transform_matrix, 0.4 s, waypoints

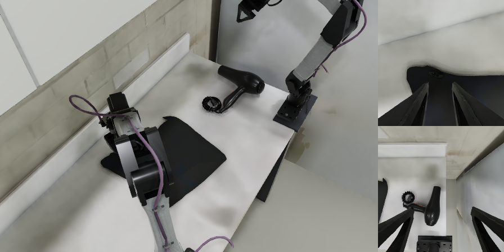R 278 -439 304, 48 2 -88, 2 -100 -1, 90. L 409 150 73, 41 -11 -91, -26 -97 0, 37. Camera -146 564 974, 35 -52 -78, -83 -56 0
right matrix: 0.879 0.019 0.476 0.278 0.014 -1.000 0.015 -0.439 0.476 -0.007 -0.879 0.304; gripper: 0.090
left matrix: 0.876 -0.261 0.406 0.409 -0.235 -0.965 -0.112 0.150 0.421 0.002 -0.907 0.073; gripper: 0.037

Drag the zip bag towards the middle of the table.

left matrix: 0.875 -0.266 0.404 0.408 -0.242 -0.964 -0.110 0.148 0.419 -0.002 -0.908 0.025; gripper: 0.036
